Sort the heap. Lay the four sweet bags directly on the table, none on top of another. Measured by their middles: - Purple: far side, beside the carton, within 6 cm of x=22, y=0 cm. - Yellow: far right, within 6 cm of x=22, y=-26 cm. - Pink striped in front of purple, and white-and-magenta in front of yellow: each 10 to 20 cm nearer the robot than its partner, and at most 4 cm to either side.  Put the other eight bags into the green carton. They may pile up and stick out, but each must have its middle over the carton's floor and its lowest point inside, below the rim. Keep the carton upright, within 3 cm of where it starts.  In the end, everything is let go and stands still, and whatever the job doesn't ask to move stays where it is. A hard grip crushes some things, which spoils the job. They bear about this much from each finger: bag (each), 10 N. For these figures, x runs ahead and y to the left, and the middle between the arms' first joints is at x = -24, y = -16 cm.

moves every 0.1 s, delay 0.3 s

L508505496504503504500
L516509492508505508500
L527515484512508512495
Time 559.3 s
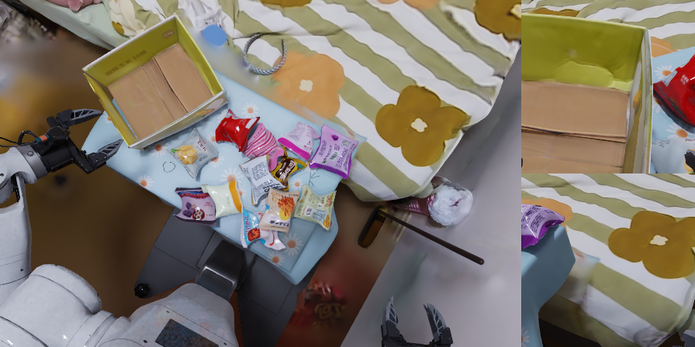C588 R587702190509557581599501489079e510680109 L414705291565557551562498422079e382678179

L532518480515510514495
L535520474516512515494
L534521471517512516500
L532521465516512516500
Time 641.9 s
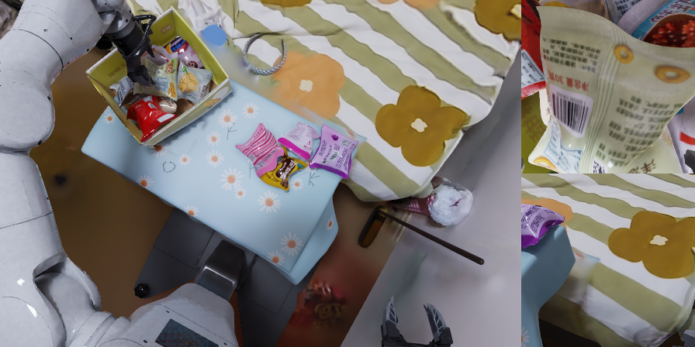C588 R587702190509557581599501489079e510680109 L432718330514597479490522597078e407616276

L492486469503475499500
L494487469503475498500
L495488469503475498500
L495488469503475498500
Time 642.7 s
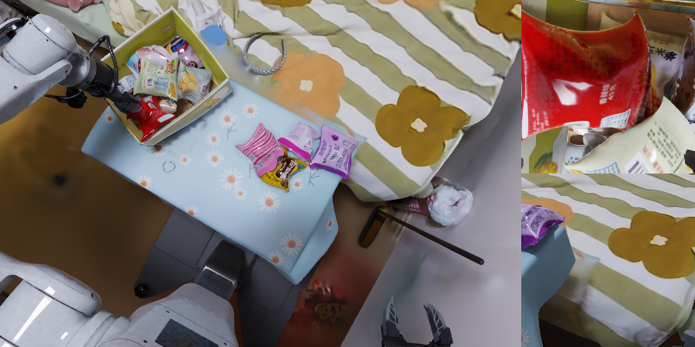C588 R587702190509557581599501489079e510680109 L424709309523597501427516566078e369609249

L483492467503474502500e517443474
L484493467502475502500
L487493467501475501500
L489491469502474500500
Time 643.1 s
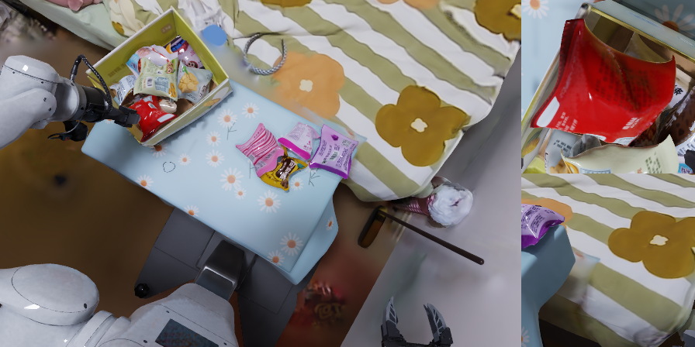C588 R587702190509557581599501489079e510680109 L420704299520597513408514536078e369594239

L493495480501485500500e510481484
L498499491500497500500e507491496
L499501498
hold
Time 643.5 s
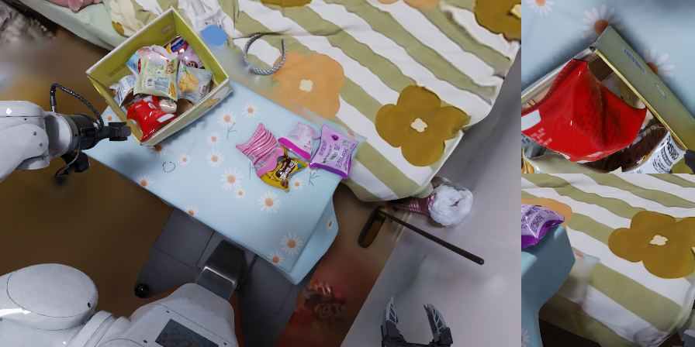C588 R587702190509557581599501489079e510680109 L415701287513597522401513501078e374581229

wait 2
R499506512497501503500
R498511525494502506500
R495515541492501509500
R494518549490502511500
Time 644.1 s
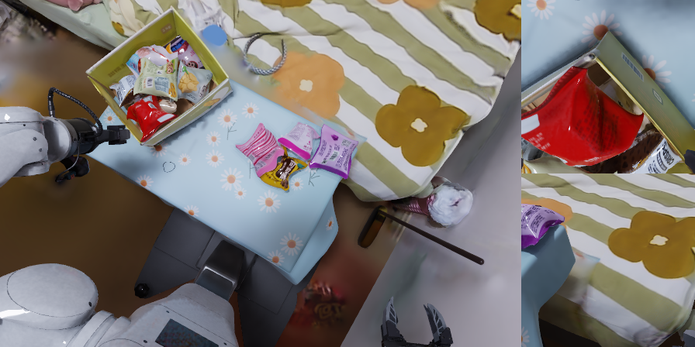C588 R587704191509559580599503487079e512680110 L415701287513597522401513501078e375579228

R488519555489502511500
R484519558490502511500
R480517559491502510500
R477517558489503510500e600437492
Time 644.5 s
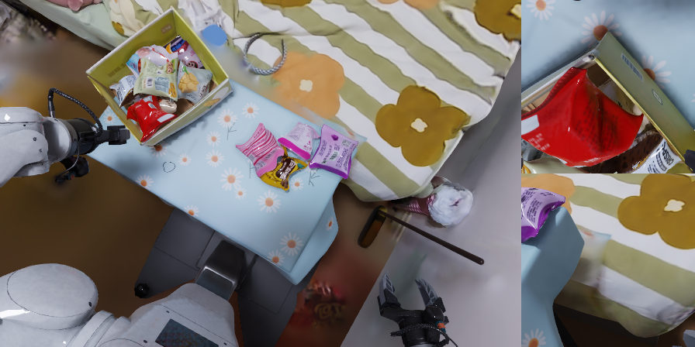C588 R584712208503572570597515480079e524681114 L415701287513597522401513501078e375579228

R470527556483505512500e607434510
R458539561477506515500e600451539
R453545562474508516500e586470564
R451547561471508515500e568487582
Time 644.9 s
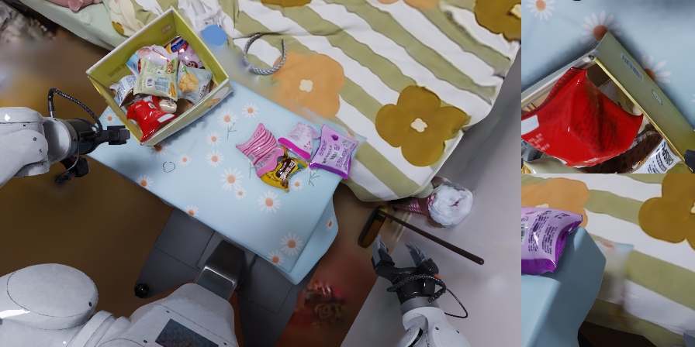C588 R580712228498571570595523480079e542678119 L415701287513597522401513501078e375579228

R451546559471507512500e547501594
R451540561473505510500e529509602
R449530565477503508500e514511603
R449519568483502506500e501509599
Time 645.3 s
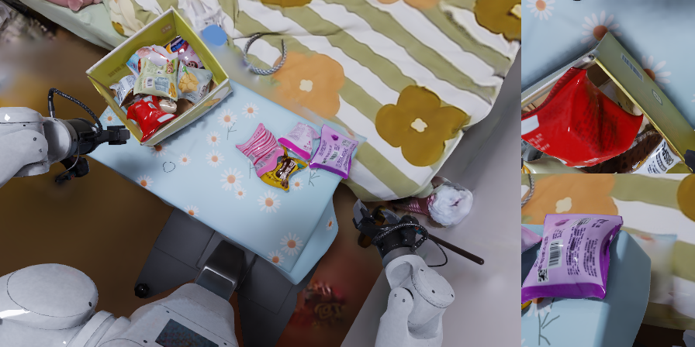C588 R567722248490580559588534468079e558675136 L415701287513597522401513501078e375579228

R453509566490501505500e492503585
R460507557493502505500
R464509551493503505500
R462509551493503505500
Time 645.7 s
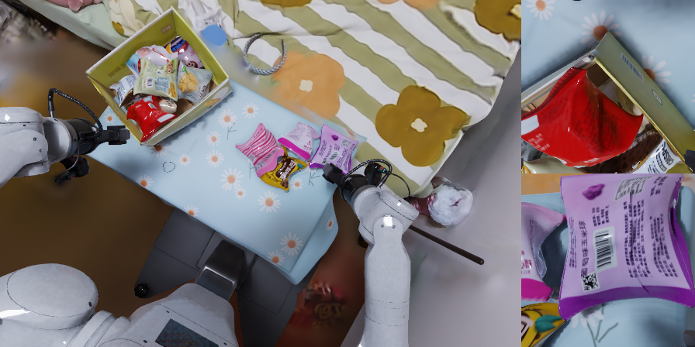C588 R551732267484591539583534456079e561678164 L415701287513597522401513501078e375579228

R476505532496501503500e488488539
R491499512e501491514
R505500500
R503500499
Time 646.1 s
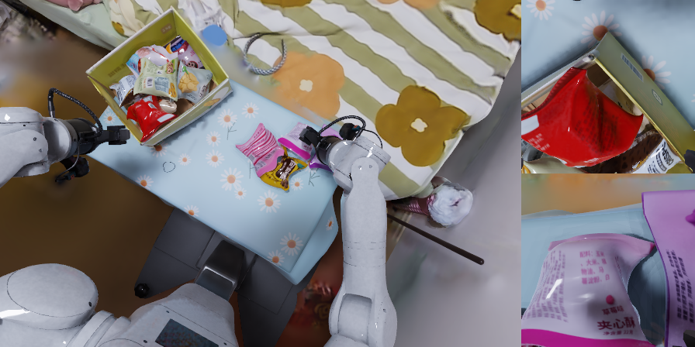C588 R534736288478593531579536449079e553677188 L415701287513597522401513501078e375579228

hold
hold
hold
R498513504499501500500
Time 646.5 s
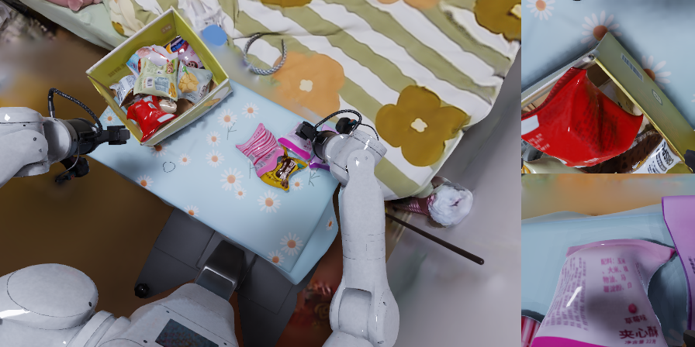C588 R535736288479593530579535449079e552675192 L415701287513597522401513501078e375579228

R496525508498501500500
R491534510
R490535511e490493519
R492529508e493492517
R497522505
R496515506
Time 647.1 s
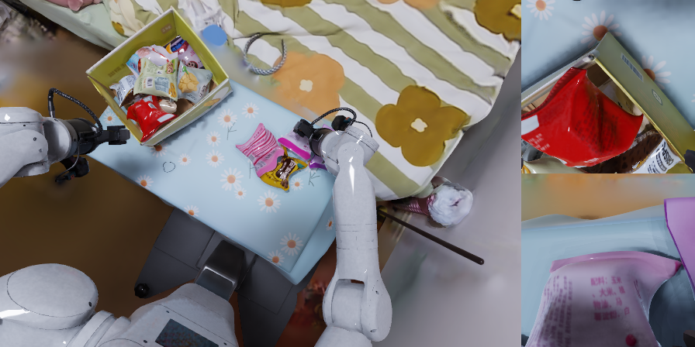C588 R533747292478593530578535448079e549675196 L415701287513597522401513501078e375579228

R494514505
R497508503499500501495
R498503501499500501495e500496505
R499499501500500500494
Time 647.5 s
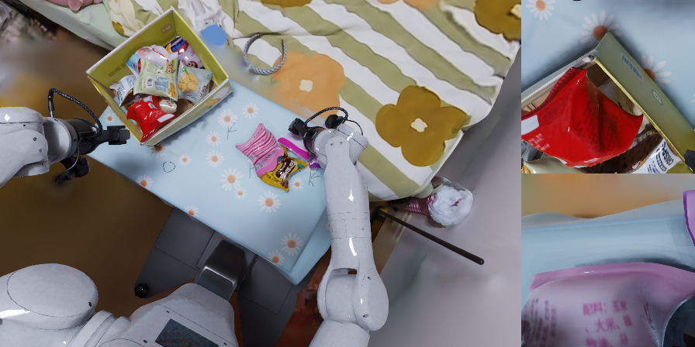C588 R532755294479593529578534448079e546673200 L415701287513597522401513501078e375579228

R500499500500499499494
R500499500500499500494
R500500500500500500494
R500500501500500500494
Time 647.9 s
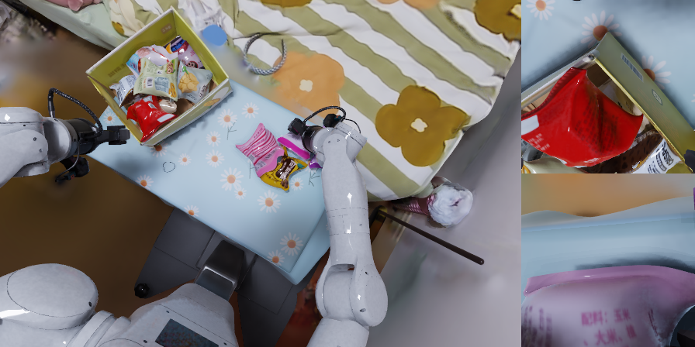C588 R532756294479594528578533448072e546672202 L415701287513597522401513501078e375579228

R499500500500500500494
R499499500500500500495
R499500500500500500507
R500491500
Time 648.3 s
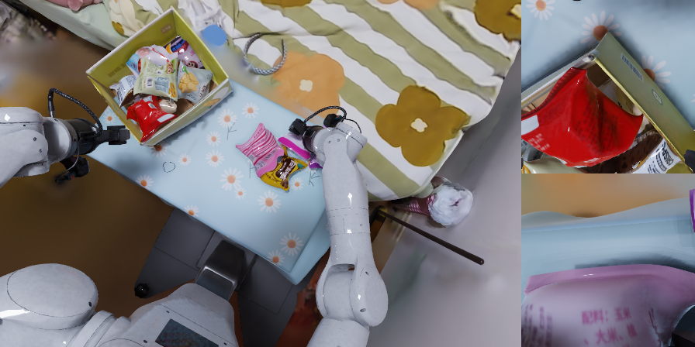C588 R532756294479594528578533448069e546672202 L415701287513597522401513501078e375579228

R500482500
R500470501
R501464501
R501476501
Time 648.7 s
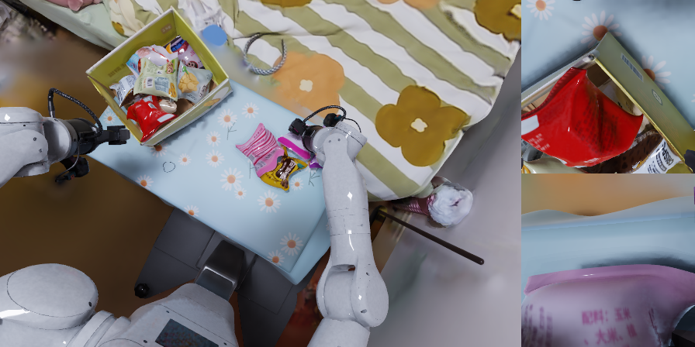C588 R531752294479594528578533447069e547672201 L415701287513597522401513501078e375579228

R501491502e506496499
Re504497500
hold
hold
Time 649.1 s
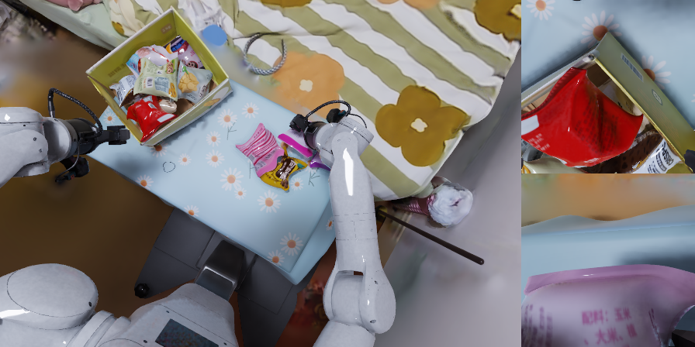C588 R531743294478593528578534448069e549671199 L415701287513597522401513501078e375579228

hold
R500498485
R498495470
R496498453
R494499444
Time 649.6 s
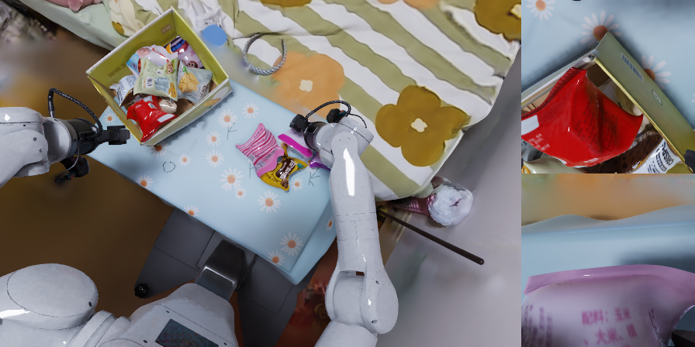C588 R531743294479594528578533448069e551671198 L415701287513597522401513501078e375579228

R493505436
R492508433
R492513433
R493515436
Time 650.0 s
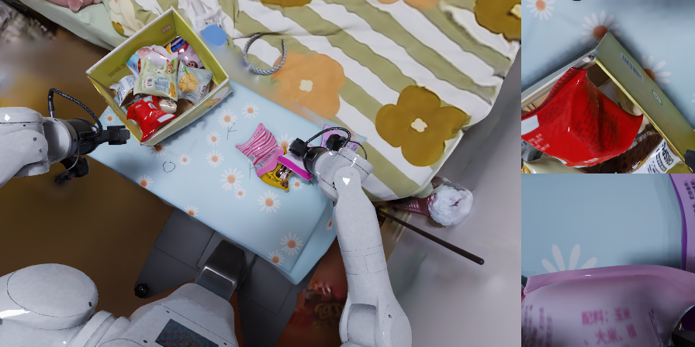C588 R530742273479593529578534447069e560675178 L415701287513597522401513501078e375579228

R494520445
R494523453
R495524471
R496524484
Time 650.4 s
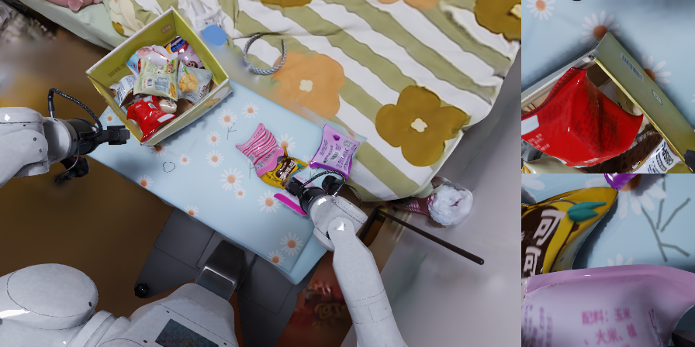C588 R528747249479593529578534448069e564675158 L415701287513597522401513501078e375579228

R498515494500500501514
R497506497500500501510
R498501499499500500507
hold
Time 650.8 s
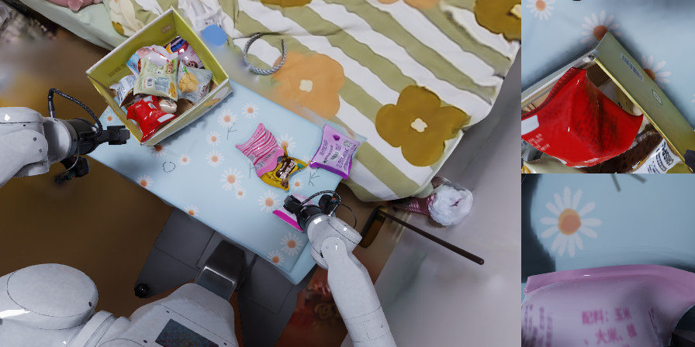C588 R528755241479593529578534448072e565674151 L415701287513597522401513501078e375579228

R498500500
R498500500
hold
hold
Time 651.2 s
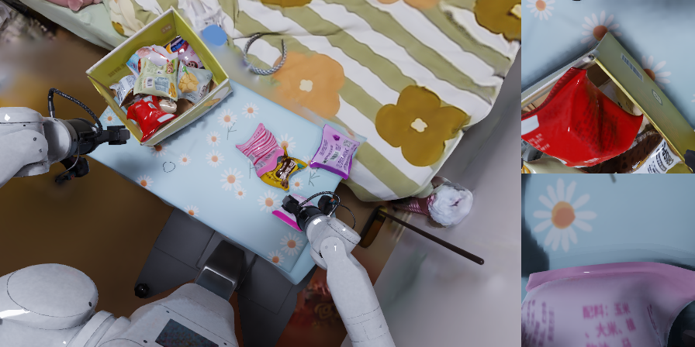C588 R528755241479594528578533447079e564675151 L415701287513597522401513501078e375579228

hold
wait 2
R503487495
R506473491
R505463504501497502500
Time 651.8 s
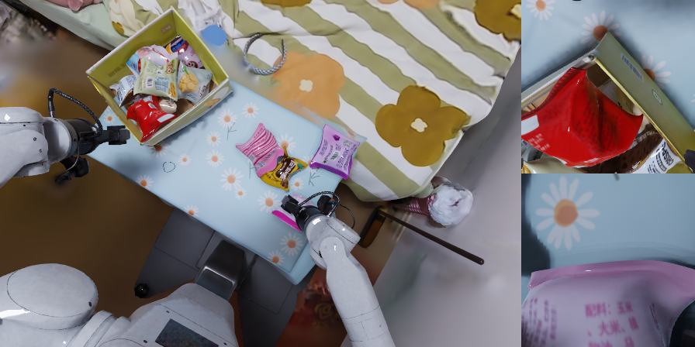C588 R527755241479594528578533447079e565674151 L415701287513597522401513501078e375579228

R500461518501494505500
R493471543502489510500
R487483560502486513500
R483490568501486515500
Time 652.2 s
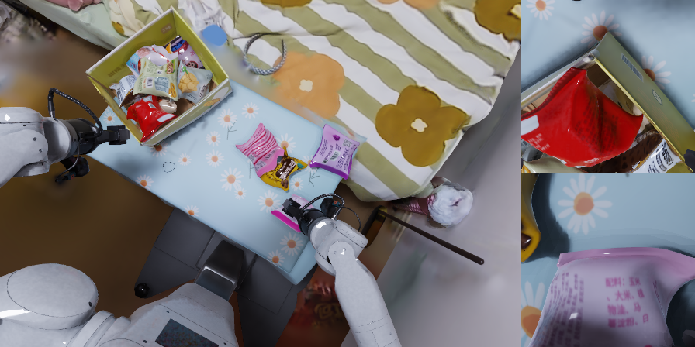C588 R527743241473593525579536451079e566672154 L415701287513597522401513501078e375579228

R481491568500485516500
R482494568500485515500
R492498567500484511500
R502500545500488505500e472432589
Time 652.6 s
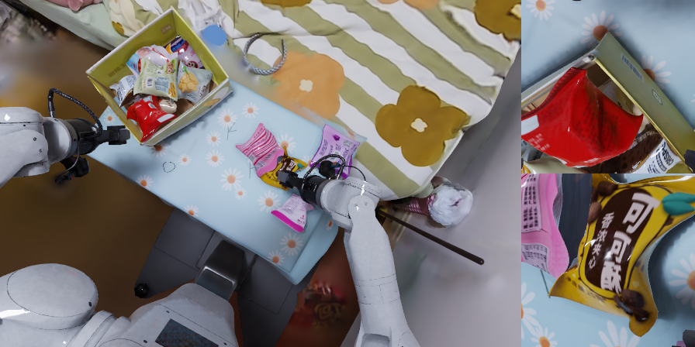C588 R516738265446582517576557469079e563670177 L415701287513597522401513501078e375579228

R515498532501492500500e476451561
R525494525502497496500e485467535
R520496513501499494500
R504500501
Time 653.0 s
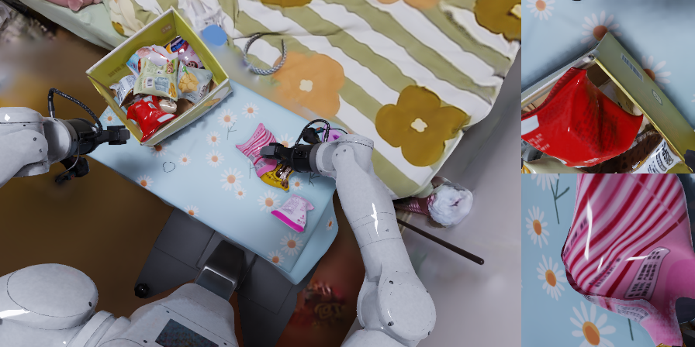C588 R509739277433574509571567478079e560657201 L415701287513597522401513501078e375579228

hold
hold
hold
R492510502500501501500
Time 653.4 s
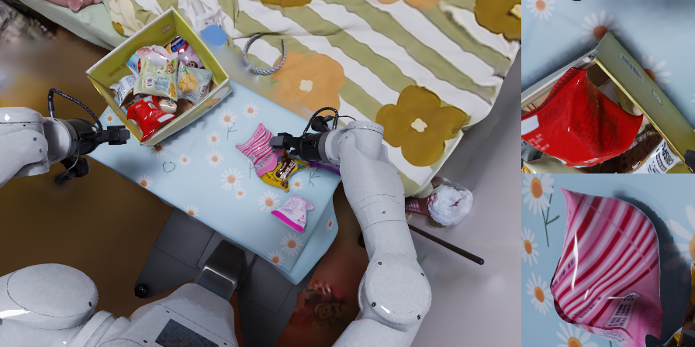C588 R514738281436577508574564480079e556650209 L415701287513597522401513501078e375579228

R484520504
R476529502
R474531502
R478525501
R483519501
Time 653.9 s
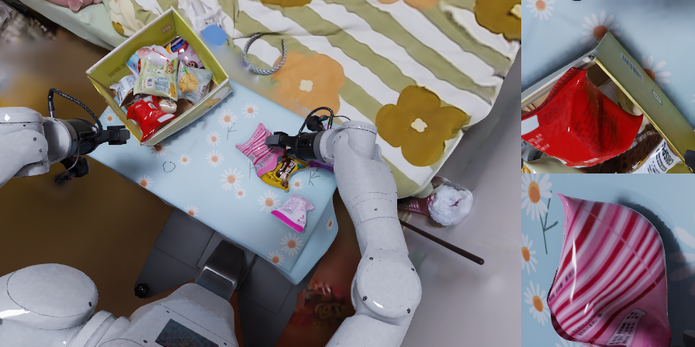C588 R509743283436576509574564479079e552653211 L415701287513597522401513501078e375579228

R488515501
R489514500e486504506
R494509499500501500495e493500504
R500505498500500499495
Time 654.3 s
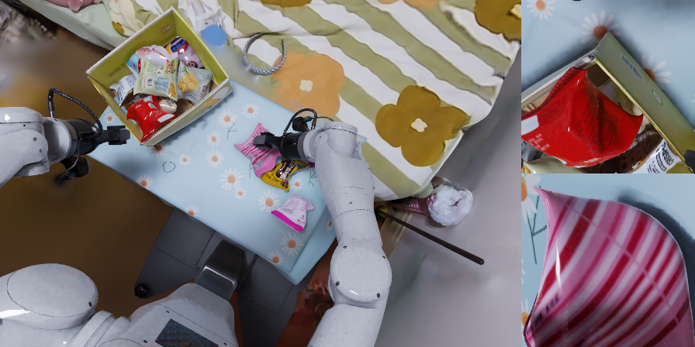C588 R502751284436576509574565479079e544658214 L415701287513597522401513501078e375579228

R503501500500500500494
R502501500500500500494
R500501500500500500494
R499501499500500500494
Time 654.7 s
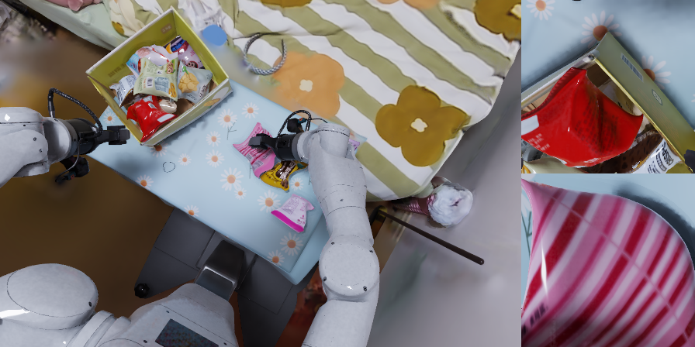C588 R501753284435576510573565479074e541659215 L415701287513597522401513501078e375579228

R500500499500500500494
R500500499500500500494
R501500500500500500494
R501500500500500500495
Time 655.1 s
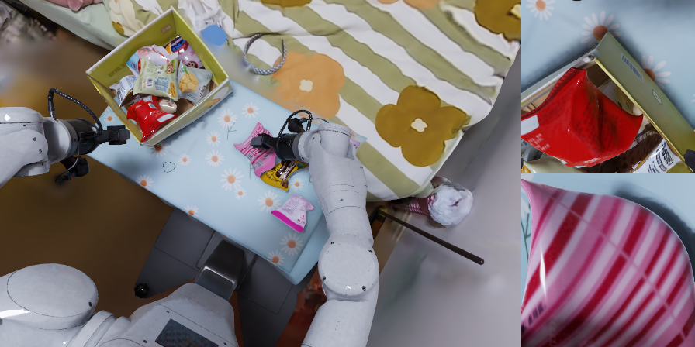C588 R500754284435576510573565479068e541659215 L415701287513597522401513501078e375579228

R501500500500500499507
R499499500
R497498501
R498498501
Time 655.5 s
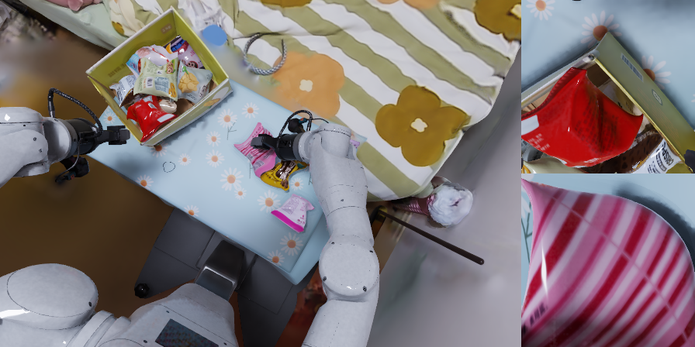C588 R501753284435576510573565479067e541659215 L415701287513597522401513501078e375579228

R499499501
R499492505
R499485509
R498473511
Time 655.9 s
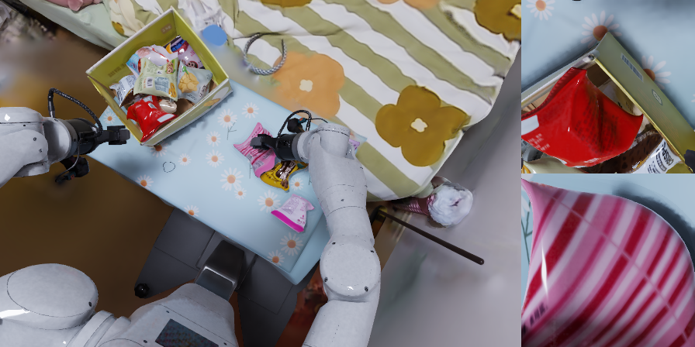C588 R500753284436576509574564479067e542658215 L415701287513597522401513501078e375579228

R498465509
R500475505
R501489503
hold
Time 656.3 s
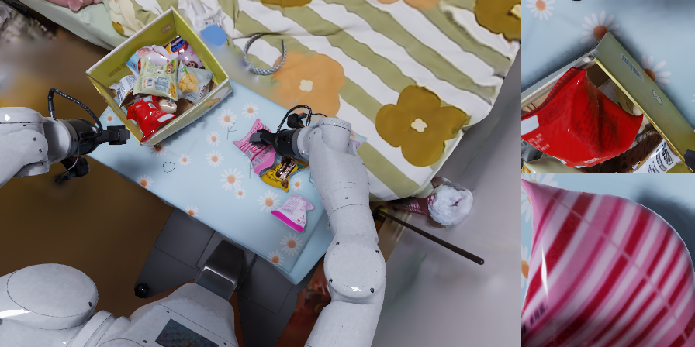C588 R500747286436576509574564478067e543655215 L415701287513597522401513501078e375579228

hold
hold
R489501495
R479503489
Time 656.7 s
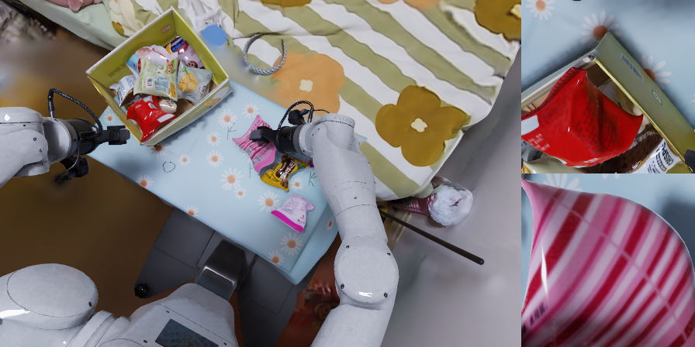C588 R500743287436576509574564479067e547652215 L415701287513597522401513501078e375579228

R466504481
R461504479
R456504475
R454506474
R460509476
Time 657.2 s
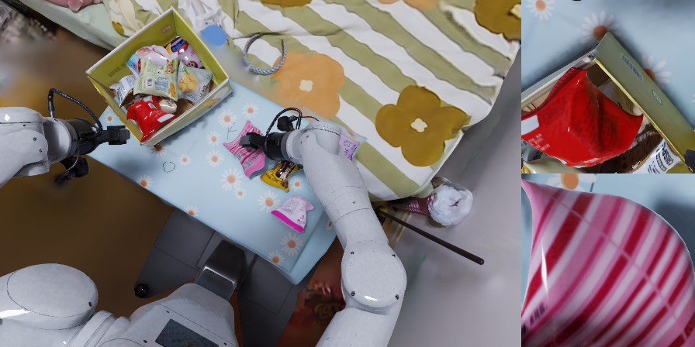C588 R489745281437577510574564479067e550652213 L415701287513597522401513501078e375579228

R468512480
R482516488
R490518493
R497512498500500500514
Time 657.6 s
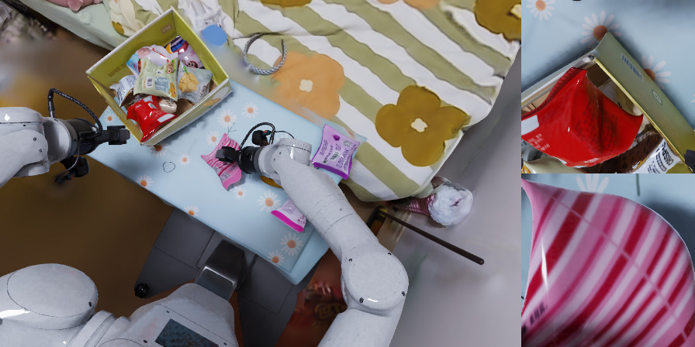C588 R475748274436576511574564479067e550654212 L415701287513597522401513501078e375579228

R498505498500500500512
R499501499500500500508
R499501498
R499501498
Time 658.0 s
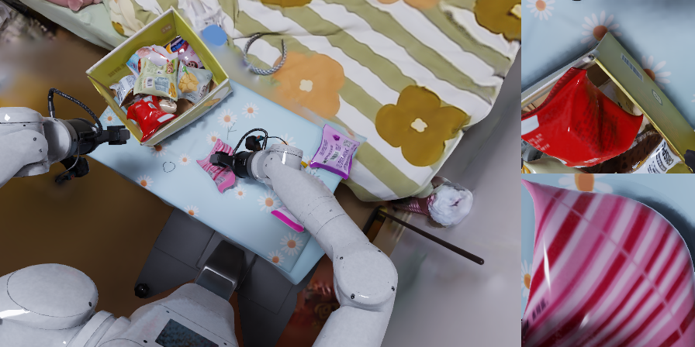C588 R472752272436576510573565479078e548657212 L415701287513597522401513501078e375579228

R499501498
hold
hold
hold
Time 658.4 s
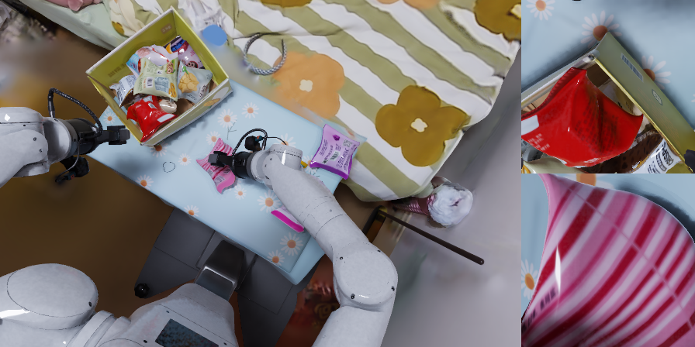C588 R472752272436576510573565479079e549657212 L415701287513597522401513501078e375579228

hold
R509490499
R518479498
R526468500
R527462500
R534468500503492497500
R541477501506484494500e513481495
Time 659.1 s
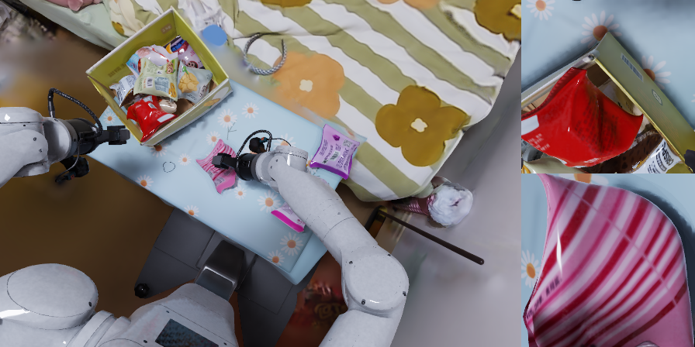C588 R477746270436576509573564479079e553653210 L415701287513597522401513501078e375579228

R548490503507480491495e506485499
R551497503508479491495
R552501503508479490494
R551502501507478490494
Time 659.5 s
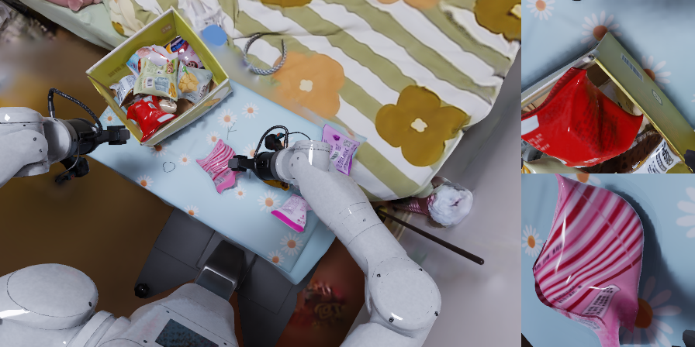C588 R493738268440580501580560499077e560645208 L415701287513597522401513501078e375579228

R552502501507478490495e494477511
R551502502507478490500e493476512
R555502501507477488500
R554501501508477489500
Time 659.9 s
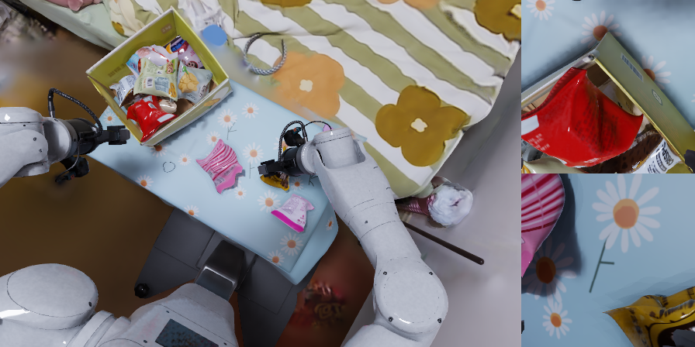C588 R513739268452587493582548532069e560639210 L415701287513597522401513501078e375579228

R553501500508477489500
R552502500507478489500
R551501500507477489500
R552501500507477490500
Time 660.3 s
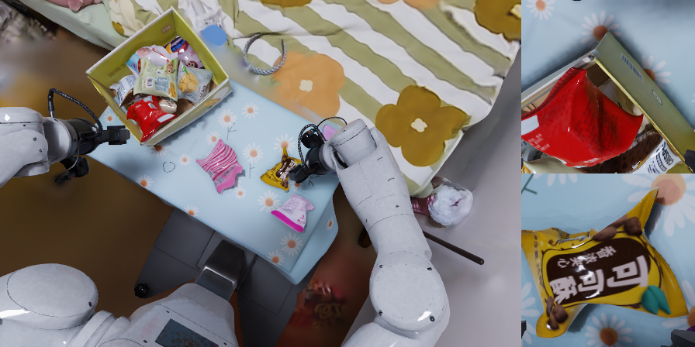C588 R535741268469595490571530563068e558633212 L415701287513597522401513501078e375579228

R552501500507478490500e510497491
R553502499507478489500e512499489
R548502499507478491500
R548502498507478491500
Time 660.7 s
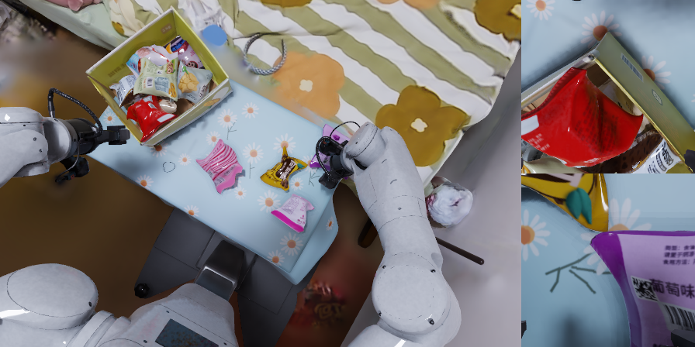C588 R553742268485598492551515585068e559629212 L415701287513597522401513501078e375579228

R532500499504488494500
R511499499501497498500
R500498502
R500498502
